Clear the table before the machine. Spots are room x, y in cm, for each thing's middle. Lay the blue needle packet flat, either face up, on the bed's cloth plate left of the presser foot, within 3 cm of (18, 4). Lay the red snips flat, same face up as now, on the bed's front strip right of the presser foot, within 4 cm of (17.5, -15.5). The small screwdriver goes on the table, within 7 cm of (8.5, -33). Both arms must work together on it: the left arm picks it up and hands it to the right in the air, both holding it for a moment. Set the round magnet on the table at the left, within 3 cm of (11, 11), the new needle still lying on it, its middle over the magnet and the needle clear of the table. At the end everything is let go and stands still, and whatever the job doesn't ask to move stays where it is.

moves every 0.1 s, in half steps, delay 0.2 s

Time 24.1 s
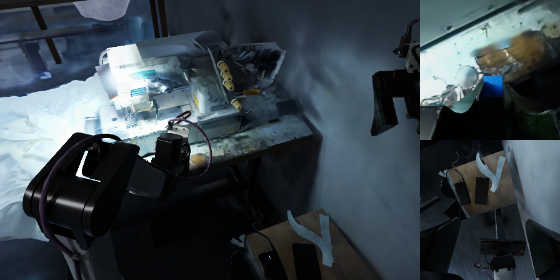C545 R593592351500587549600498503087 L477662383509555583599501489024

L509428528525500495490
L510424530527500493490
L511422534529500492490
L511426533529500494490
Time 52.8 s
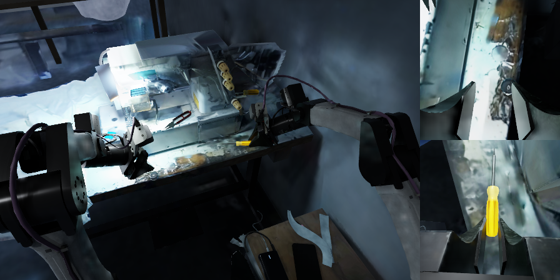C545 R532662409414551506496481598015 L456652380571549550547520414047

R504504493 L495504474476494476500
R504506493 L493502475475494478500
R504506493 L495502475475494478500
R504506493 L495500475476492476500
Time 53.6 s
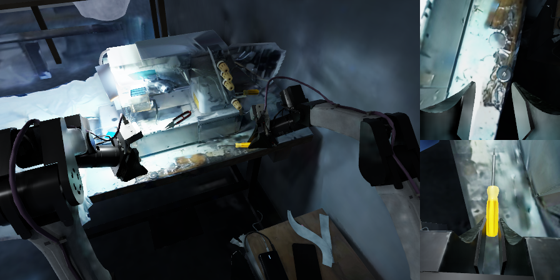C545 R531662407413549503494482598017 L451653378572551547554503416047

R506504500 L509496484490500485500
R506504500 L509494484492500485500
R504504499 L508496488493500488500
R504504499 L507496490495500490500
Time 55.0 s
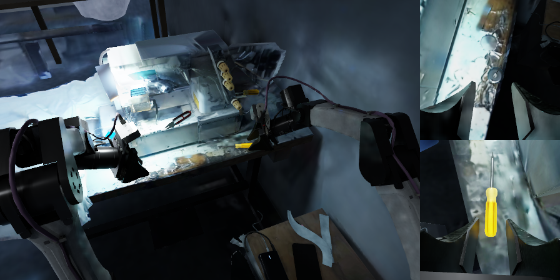C545 R531662407413549503494482598036 L453653375576547545554495416047

hold
hold
R499484504504500501500 L520524502496500507500
R498468508506500502500 L540546506492500512500
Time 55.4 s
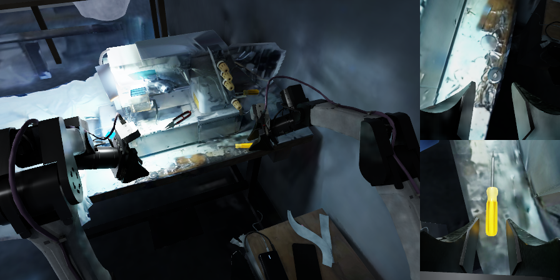C545 R531662407413549503494482598036 L453653375576547545554495416047

R498468508506500502500 L534544506492500514500
R495450511512500503500 L521538513496500513500
R491432516517500507500 L499536516499496510500
R509416519518498510500 L494542513498496508500
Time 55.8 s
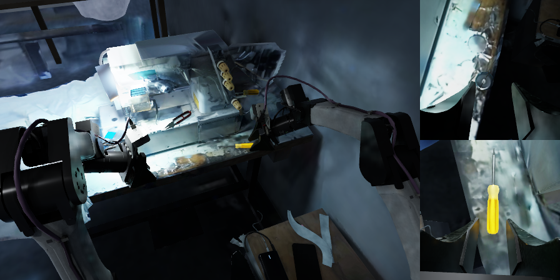C545 R532662407414551503494484599036 L459657374575551541552491415047

R523400521521498513500 L493548508496498505500
R544392521523496515500 L493534508498498506500
R555388525526494516500 L495522509502498507500
R554394520528492519500 L495512509504500507500
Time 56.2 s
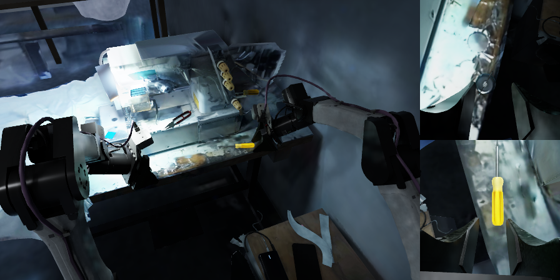C545 R536661406416555504496488599036 L459662374575552541553489416047

R528412512526488518500 L496512507502500507500
R510420507523486519500 L494512505502500507500
R503422505523486521500 L496512505502500507500
R502418507523486521500 L494512505500500506500
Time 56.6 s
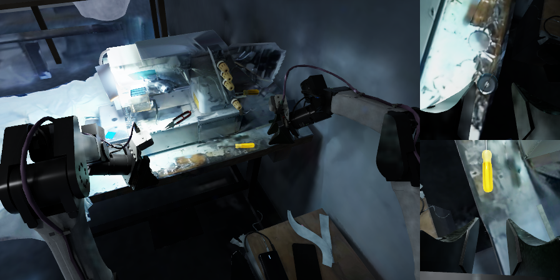C545 R548656409418556508500485599036 L459662375575552541554490416047

R500414508525486522500 L495512503
R502414513525488522500 L496510501
R499412516527488523500 L496510501
R495410517527488523500 L498510499
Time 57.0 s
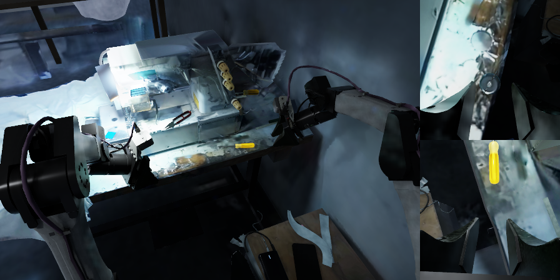C545 R551656407418557506498487599036 L458662376574553542554491416047

R492408519529488523500 L498510499
R492404521528488525500 L498510499
R487404523530490526500 L498510499
R482404526531490524500 L498508499
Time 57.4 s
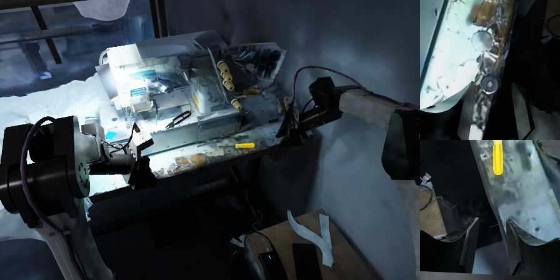C545 R554656406418557504497489599036 L458662376574553542554492416047

R477406527531490524500 L499508498
R476408526531490524500 L499508498
R476410526531490524500 L499508498
R476410526531490524500 L499508498
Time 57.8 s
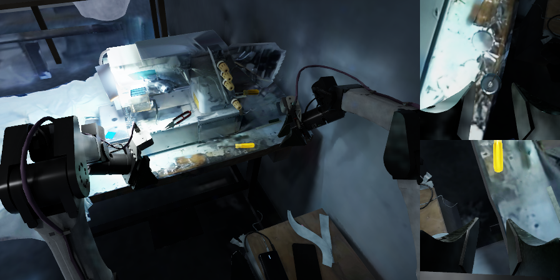C545 R556656405418557504497489599036 L458662376574553542554492416047

R477416527529490523500 L499508498
R481436523523492519500 L499508498
R487464517515494513500 L499508498
R491492508506496508500 L499508498
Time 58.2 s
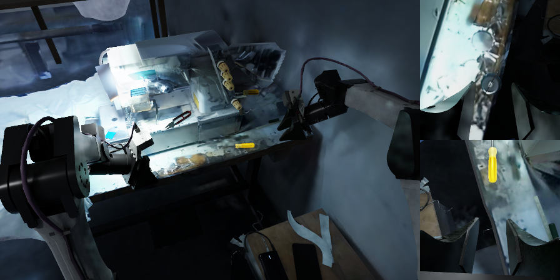C545 R554647407415552506496481598036 L458662376574553542554492416047

R495504503 L499508498
R498508501 L499508498
R502512501 L499508498
R502514501 L499508498
